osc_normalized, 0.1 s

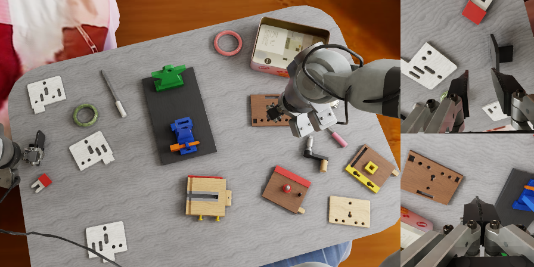R 454 -201 202, 19 18 -96, -28 95 13, 0. L 533 368 134, 25 -14 -96, 42 91 -2, 24. Camera 106 63 1254, 31 -9 -95, -26 -97 0

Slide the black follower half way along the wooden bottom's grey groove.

[0.002, -0.002, 0.003, -0.005, -0.002, 0.003, 1.00, 0.002, 0.024, -0.002, 0.014, 0.005, 0.008, 0.51]
